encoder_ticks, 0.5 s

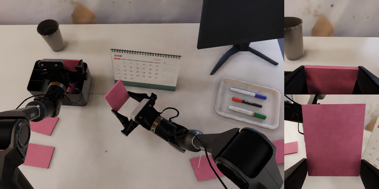R joints 48 114 -45 -10 -56 5, 325 75 137, 59 79 -16, 80 -60 0, 75. L joints 1 111 -47 10 -41 -10, 497 280 121, 94 -9 -32, -8 -100 4, 75. Camera 4 -4 849, 44 2 -90, 0 -100 -2
2599,3340,1542,1935,1416,2109,75,2054,3313,1509,2157,1579,1939,75

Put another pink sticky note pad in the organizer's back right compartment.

2599,3340,1542,1935,1416,2109,64,2054,3313,1510,2157,1578,1940,90
